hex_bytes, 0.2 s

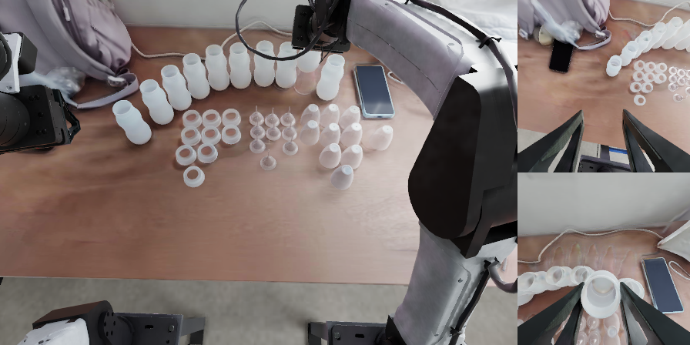R 111 405 498, 2 73 68, 99 5 -9, 47. L -291 335 233, -9 86 49, 98 0 18, 52. Camera 564, 0 90 43, 100 1 0

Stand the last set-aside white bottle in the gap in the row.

75E80A8C97EC7877F3CF1800800800800800800760
